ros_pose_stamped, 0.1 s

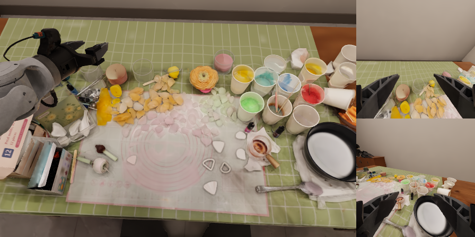R 250 -406 242, 89 36 -28, 38 -93 -1, 79. L 574 262 254, 85 -35 -39, -28 -93 23, 79. Camera 119 14 748, 44 1 -90, 3 -100 0
right_pose: {position: {x: 0.2503, y: -0.4056, z: 0.2424}, orientation: {x: -0.785, y: -0.151, z: -0.590, w: 0.118}}
right_gripper: {position: 0.0788}
left_pose: {position: {x: 0.5736, y: 0.2619, z: 0.2541}, orientation: {x: 0.831, y: -0.056, z: 0.526, w: 0.174}}
left_gripper: {position: 0.0788}

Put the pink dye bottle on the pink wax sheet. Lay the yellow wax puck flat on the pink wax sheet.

left_pose: {position: {x: 0.5941, y: 0.2475, z: 0.1926}, orientation: {x: 0.868, y: 0.015, z: 0.478, w: 0.135}}
